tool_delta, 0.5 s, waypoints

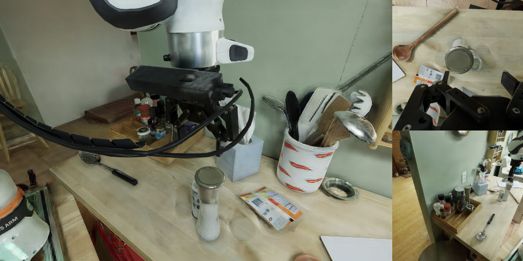R 3 231 327, 2 100 -1, -83 2 56, 88. Camera 478, -1 50 87, 100 2 0

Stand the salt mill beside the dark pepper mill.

R507472521498501500499
